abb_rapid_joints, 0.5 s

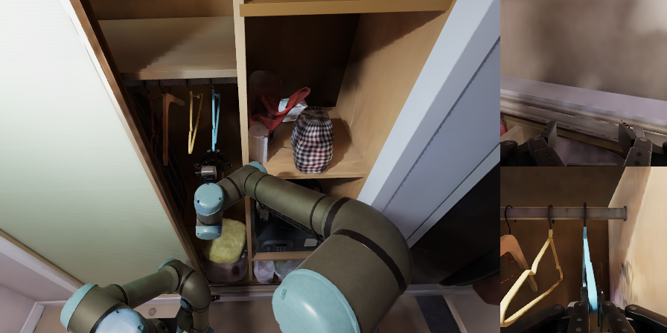R joints 128 -80 105 -38 127 -6, 533 82 1376, 99 0 17, 0 -100 -1, 9. L joints 61 54 51 -217 -99 -34, 341 218 249, 25 -31 -92, -2 94 -33, 70. Camera -122 -42 1962, 69 0 -73, -3 -100 -2
T_ROB_R: MoveAbsJ [128.1,-80.1,105.4,-37.8,127.2,-6.4], vmax, fine, tool0;
T_ROB_R: g_MoveTo 9.0;
T_ROB_L: MoveAbsJ [61.5,54.1,50.5,-217.4,-99.2,-33.6], vmax, fine, tool0;
T_ROB_L: g_MoveTo 69.9;

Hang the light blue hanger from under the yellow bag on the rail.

T_ROB_R: MoveAbsJ [127.3,-78.6,107.3,-43.5,126.1,-8.0], vmax, fine, tool0;
T_ROB_R: g_MoveTo 4.7;
T_ROB_L: g_MoveTo 69.6;
